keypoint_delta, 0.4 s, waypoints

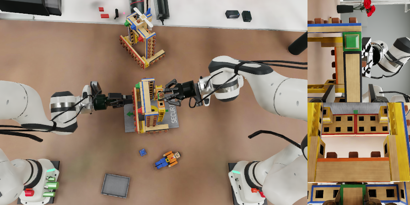R 70 871 361, -92 38 -11, 12 0 -99, 32. L -78 872 343, 99 0 11, 0 -100 0, 51. Camera 1117, 4 93 35, 100 -4 0

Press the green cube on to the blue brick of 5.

R500500500503500469496500531 L568501510500499500500499500
